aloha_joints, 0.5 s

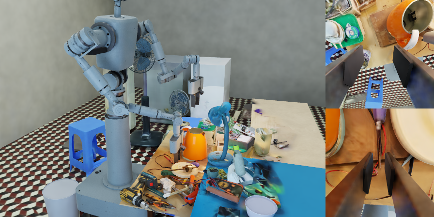R joints 129 -101 -119 -39 12 71 27, 408 -43 53, 0 8 -100, -1 -100 -8, 19. L joints -117 -89 135 -105 -17 119 -38, 449 218 342, 0 1 -100, -21 -98 -1, 48. Camera 913 -1675 1017, -32 88 -34, 94 34 0
[-2.041, -1.559, 2.349, -1.825, -0.294, 2.074, -0.672, 0.55, 2.257, -1.771, -2.070, -0.675, 0.204, 1.242, 0.478, 0.21]

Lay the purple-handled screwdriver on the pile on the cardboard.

[-2.038, -1.564, 2.359, -1.827, -0.289, 2.070, -0.673, 0.54, 2.259, -1.770, -2.069, -0.653, 0.213, 1.224, 0.466, 0.21]
